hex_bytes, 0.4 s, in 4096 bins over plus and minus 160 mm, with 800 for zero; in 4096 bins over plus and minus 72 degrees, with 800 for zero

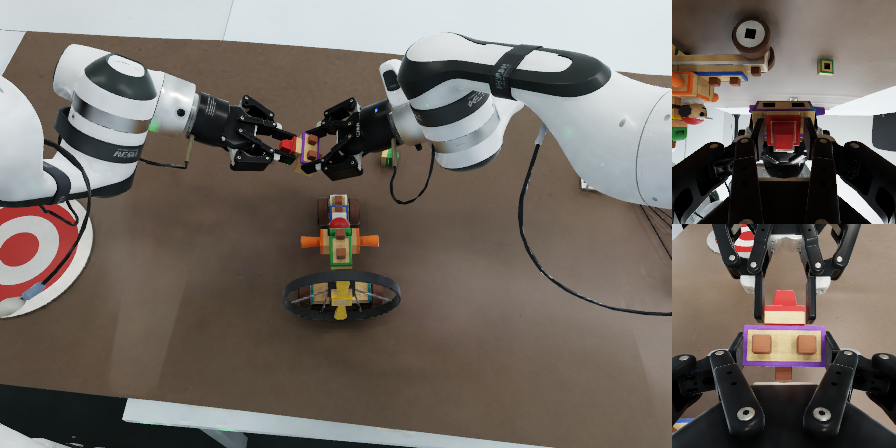R -52 716 543, -87 49 0, 0 0 100, 64. L -83 705 544, 87 50 -1, 1 0 100, 41. Camera 859, -1 87 49, 100 1 0

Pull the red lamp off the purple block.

8037F77F28007FB800B888028057F9800800800FE6
